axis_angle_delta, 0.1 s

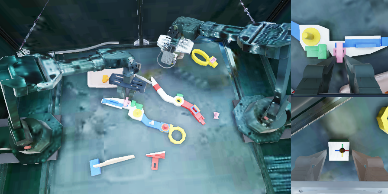R 339 -143 35, 1 0 -100, -48 -88 0, 55. L 137 87 44, -31 11 -94, 38 93 -1, 19. Camera -168 27 795, 37 -3 -93, -9 -100 -1

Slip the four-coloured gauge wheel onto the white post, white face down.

right position: 0.0 0.0 -0.3; rotation: 0.88 0.44 0.17 0.2; gripper: 5.5
left position: 0.0 0.0 0.0; rotation: 0.58 0.35 -0.74 0.1; gripper: 1.9
